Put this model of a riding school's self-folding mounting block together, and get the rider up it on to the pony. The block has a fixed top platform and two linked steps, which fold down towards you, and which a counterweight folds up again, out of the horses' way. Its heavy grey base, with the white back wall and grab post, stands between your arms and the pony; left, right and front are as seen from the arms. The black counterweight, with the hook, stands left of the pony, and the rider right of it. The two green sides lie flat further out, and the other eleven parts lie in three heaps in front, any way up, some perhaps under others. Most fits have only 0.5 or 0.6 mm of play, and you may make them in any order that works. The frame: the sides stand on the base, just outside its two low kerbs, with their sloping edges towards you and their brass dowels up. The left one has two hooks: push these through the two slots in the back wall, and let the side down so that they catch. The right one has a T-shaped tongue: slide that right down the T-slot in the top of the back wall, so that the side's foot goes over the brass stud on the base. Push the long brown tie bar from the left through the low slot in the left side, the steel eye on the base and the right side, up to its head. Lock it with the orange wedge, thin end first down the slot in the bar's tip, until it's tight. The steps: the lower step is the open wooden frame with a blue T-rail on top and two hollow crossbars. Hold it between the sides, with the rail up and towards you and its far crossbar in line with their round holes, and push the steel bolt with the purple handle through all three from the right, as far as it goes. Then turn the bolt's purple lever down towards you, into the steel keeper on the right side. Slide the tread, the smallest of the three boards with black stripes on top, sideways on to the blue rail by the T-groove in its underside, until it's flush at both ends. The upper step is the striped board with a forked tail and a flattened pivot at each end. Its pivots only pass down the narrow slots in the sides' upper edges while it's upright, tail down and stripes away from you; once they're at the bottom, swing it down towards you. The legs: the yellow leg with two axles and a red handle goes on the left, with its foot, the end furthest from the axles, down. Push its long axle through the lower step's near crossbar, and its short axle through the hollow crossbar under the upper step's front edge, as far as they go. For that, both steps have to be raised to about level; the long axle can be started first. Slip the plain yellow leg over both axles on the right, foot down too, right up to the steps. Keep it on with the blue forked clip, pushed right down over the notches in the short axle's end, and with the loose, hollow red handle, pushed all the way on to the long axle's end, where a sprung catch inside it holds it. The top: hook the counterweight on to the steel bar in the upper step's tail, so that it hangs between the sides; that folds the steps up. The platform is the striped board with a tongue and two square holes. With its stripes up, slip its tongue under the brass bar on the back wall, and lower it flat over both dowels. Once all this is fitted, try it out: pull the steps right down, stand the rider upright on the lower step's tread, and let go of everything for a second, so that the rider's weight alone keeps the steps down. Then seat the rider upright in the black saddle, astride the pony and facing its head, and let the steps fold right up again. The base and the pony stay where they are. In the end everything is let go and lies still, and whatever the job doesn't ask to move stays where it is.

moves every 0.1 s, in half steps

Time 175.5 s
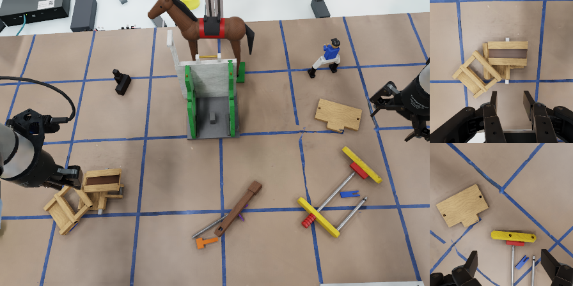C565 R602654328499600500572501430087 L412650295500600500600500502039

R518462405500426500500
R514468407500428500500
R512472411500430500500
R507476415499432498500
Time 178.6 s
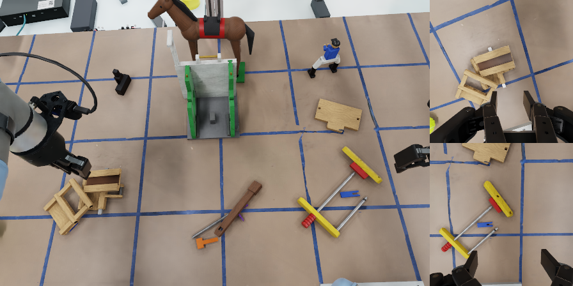C565 R605646299500600500600500502087 L419647302502600492593496464039

L562482561483590491500
L570484564482596489500
L579488566481602488500
L588492567480606486500
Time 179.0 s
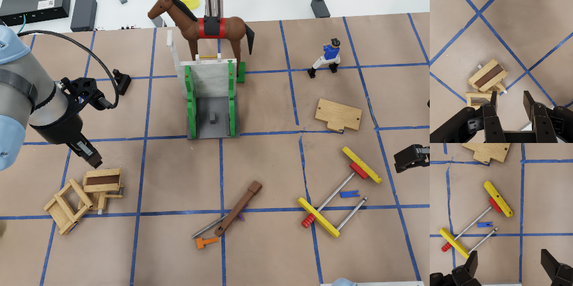C565 R605646299500600500600500502087 L427645310501599484573488432039

L596496568478610485500
L605500567476614482500
L614506567475616480500
L623510564474618478500
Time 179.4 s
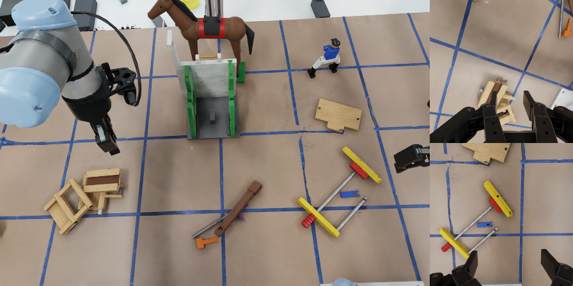C565 R605646299500600500600500502087 L439644318498597475533477409039

L632516559473620476500
L638522553472622475500
L646530546469622474500
L651536539468624472500
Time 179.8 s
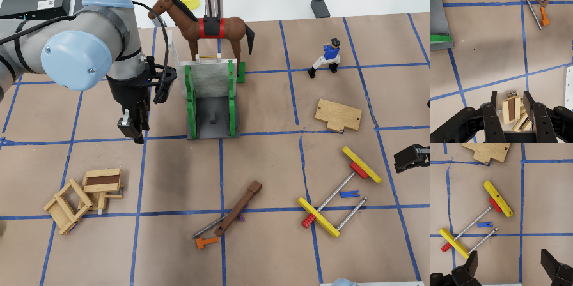C565 R605646299500600500600500502087 L455647324493594465483465408039

L656542532465622471500
L659548521464622470500
L661552512462618469500
L662558503462616469500
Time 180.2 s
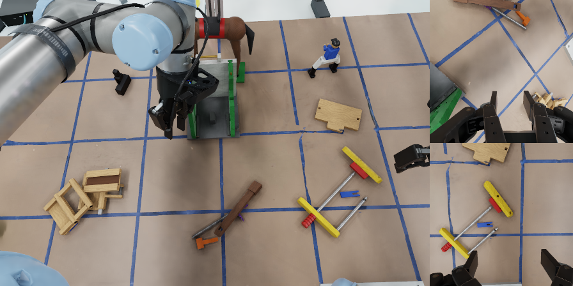C565 R605646299500600500600500502087 L474652328485589458437458435039

L662560494462614469500
L659564484460610470500
L654566475460606470500
L649568466458602471500
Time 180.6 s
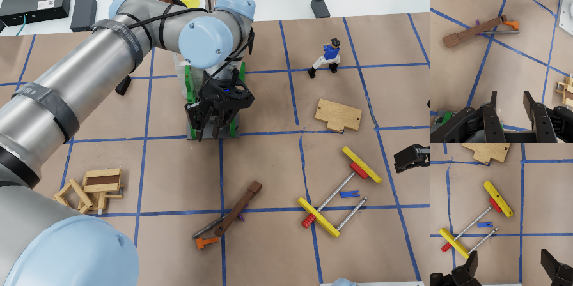C565 R605646299500600500600500502087 L493659326475584453411461477039

L643570461458596471500
L635570454457592473500
L627568449457586473500
L618566445460580474500
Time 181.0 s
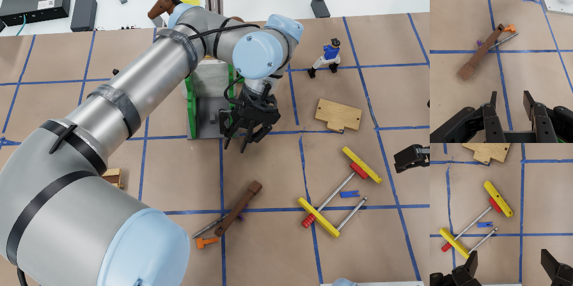C565 R605646299500600500600500502087 L509667321465579450406472520039

L608564443462574478500
L598560445465568478500
L587556446467560482500
L575550451471554484500
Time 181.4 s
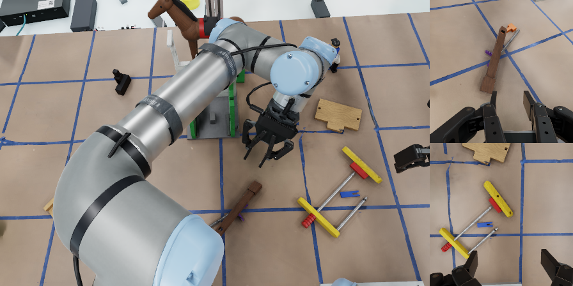C565 R605646299500600500600500502087 L522675315458575449414485549039

L564544455474546487500
L554536461478538489500
L541528467482530492500
L528522477487520493500
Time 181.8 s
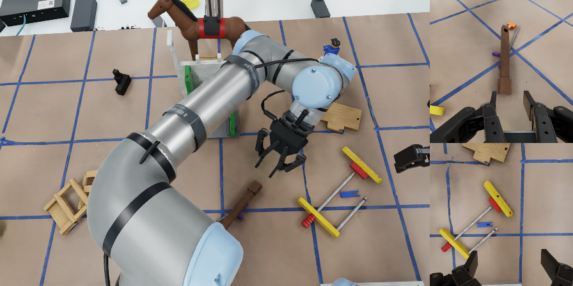C565 R605646299500600500600500502087 L528679310453573450423494564039

L517514486491514496500
L509508492495508498500
L505504497
L503502498
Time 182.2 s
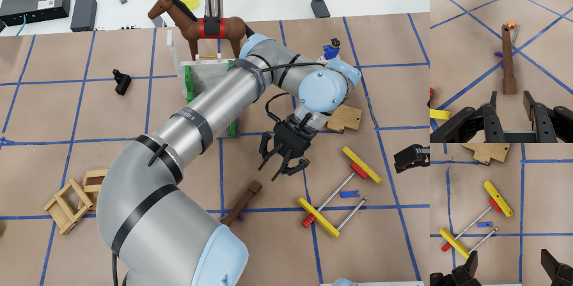C565 R605646299500600500600500502087 L530680308452572450426497567039

hold
hold
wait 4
L498504504494498497500
L495506507484498493500
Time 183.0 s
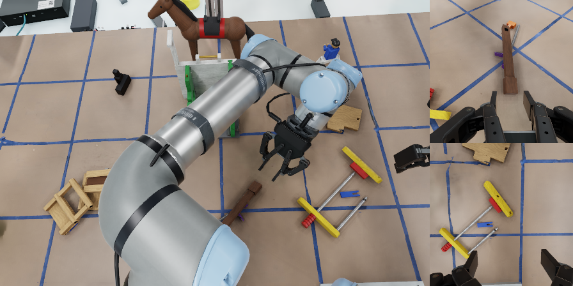C565 R605646299500600500600500502087 L530680308451571449426498568039

L492512514473494488500
L488516520461492483500
L485522511462492485500
L483526503464494486500
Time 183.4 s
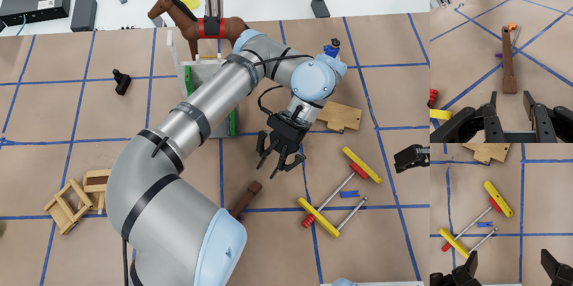C565 R605646299500600500600500502087 L529682310456566439425511565039

L483528494473496488500
L485524490482496492500
L485522486488498495500
L486520483492498498500
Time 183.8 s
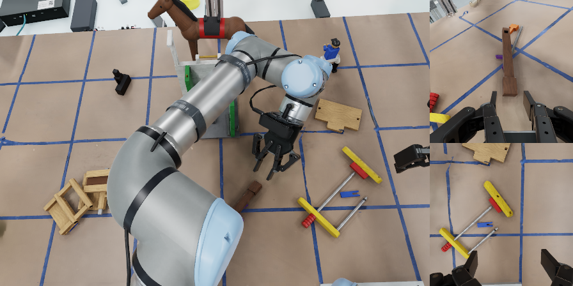C565 R605646299500600500600500502087 L527685309460562433425520563039

L487518482
L488514484
L488512484
L489510485
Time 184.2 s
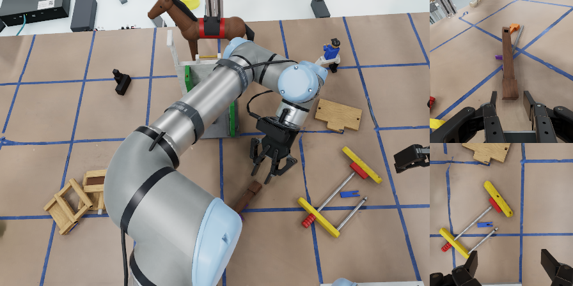C565 R605646299500600500600500502087 L526688307460561432425521562039

L492510486
L493508488
L493508488
L494506490
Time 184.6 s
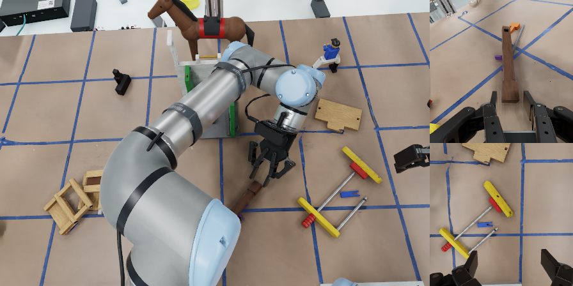C565 R605646299500600500600500502087 L525689305460561431425521562039

L494504490
L495504491
L496504493
L496502493
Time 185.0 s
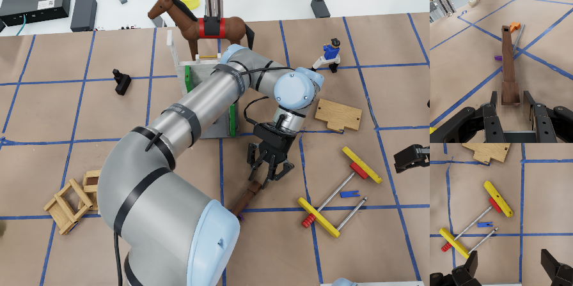C565 R605646299500600500600500502087 L524690304460561431425521562039

L496502493
L496502493
L499502494
L499502494
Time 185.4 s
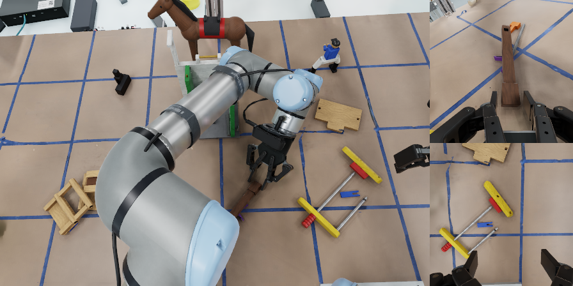C565 R605646299500600500600500502087 L523691303460561431425521562039

L499502494
L499502494
L497502495
L496502493
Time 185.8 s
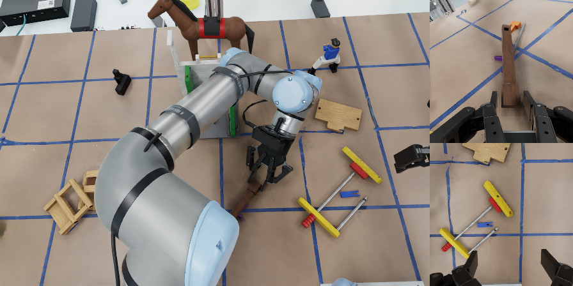C565 R605646299500600500600500502087 L523692303460561431425521562039

L496502493
L497500495
L498498497
hold
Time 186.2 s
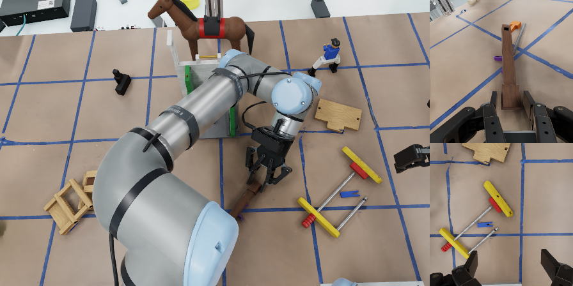C565 R605646299500600500600500502087 L523692302460561431425521562039

hold
hold
hold
hold
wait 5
